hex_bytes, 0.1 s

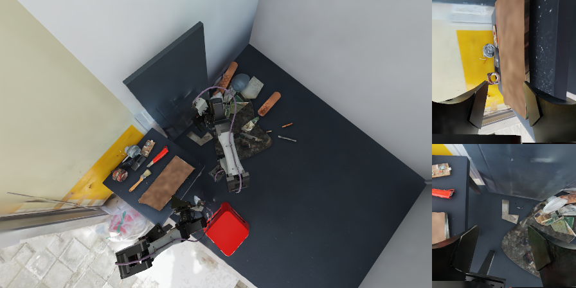R -79 933 398, -67 59 45, 57 2 82, 84. L -221 1088 -23, -26 31 92, 22 94 -25, 59. Camera 1524, 0 96 26, 100 0 0

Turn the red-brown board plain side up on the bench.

done
